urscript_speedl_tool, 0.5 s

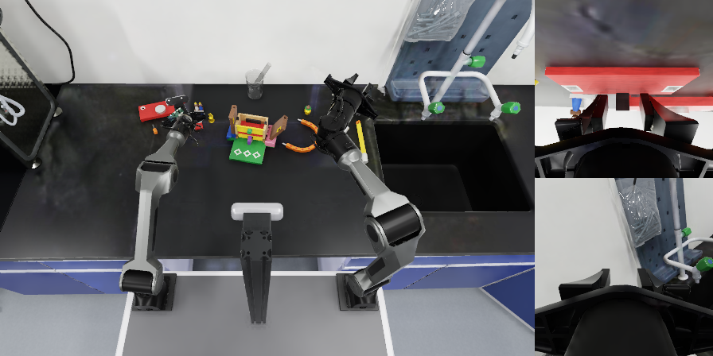R 262 637 663, 49 13 86, 81 31 -50, 34. L -311 1015 859, -20 65 73, -96 0 -27, 38. Camera 1038, 2 87 50, 100 -2 0

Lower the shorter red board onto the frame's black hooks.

speedl(in_tool([0.000, 0.000, 0.000, 0.00, 0.00, 0.00]), a=5) # right
rq_move(151) # right
speedl(in_tool([-0.002, 0.002, -0.001, 0.01, 0.00, 0.01]), a=5) # left
rq_move(255) # left
